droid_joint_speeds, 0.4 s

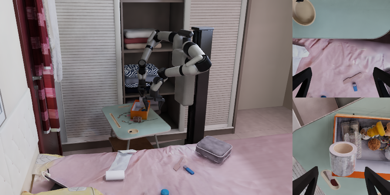R joints -87 71 -115 -113 -39 -20 -40, 241 -248 126, 0 1 -100, 38 92 0, 66. L joints -54 74 -74 -141 -7 58 -57, 318 190 178, 4 3 -100, -100 -1 -4, 89. Camera 927 1695 851, -33 -88 -34, -94 35 0

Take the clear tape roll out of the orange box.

[0.03, -0.03, -0.01, 0.02, -0.02, 0.04, 0.02, 0.25, 0.00, 0.00, 0.00, 0.00, 0.00, 0.00, 0.00, 0.01]
